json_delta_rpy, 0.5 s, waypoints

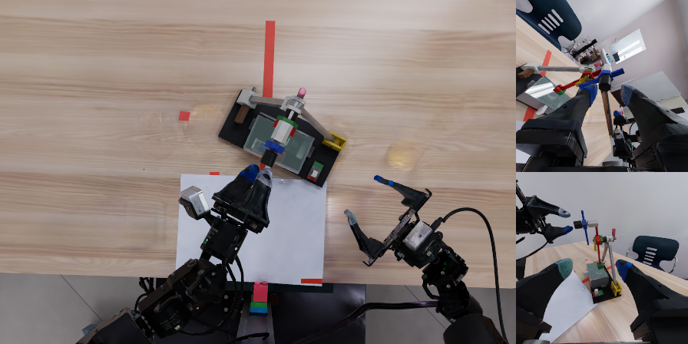R 260 -159 201, 62 77 14, 78 -63 0, 70. L 291 18 254, 91 -41 -1, -20 -46 87, 38. Camera 222 20 1209, 7 0 -100, 4 -100 0

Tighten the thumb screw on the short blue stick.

{"right": {"position": {"x": -0.1, "y": 0.3, "z": 0.1}, "grip": 0.75}, "left": {"position": {"x": 4.3, "y": -6.1, "z": -11.4}, "rotation": {"roll": 0.3, "pitch": -5.3, "yaw": 0.8}, "grip": 0.36}}
